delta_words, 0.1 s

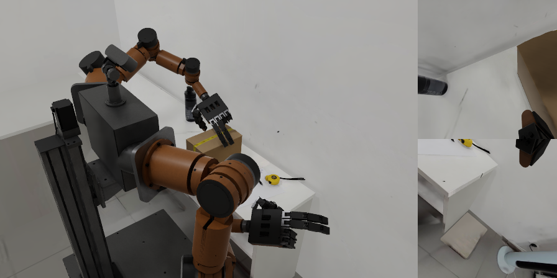R 323 996 886, 62 63 47, -60 -1 80, 150, tips -94 -46 167, -184 -207 115, -161 -231 111, -37 -90 43, -19 -109 35. L 29 1004 1547, 4 94 33, 91 11 -40, 151, tips -92 48 166, -183 207 114, -159 231 112, -37 90 42, -18 109 35. Camera 1190, 0 56 83, 100 0 0

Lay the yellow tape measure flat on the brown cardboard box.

Ri501500501m500500500r500500499l500500500 L left 9 up 37 away 11 tipaway 0 close 1t500500500i500500500m500500500r500500500l500500500
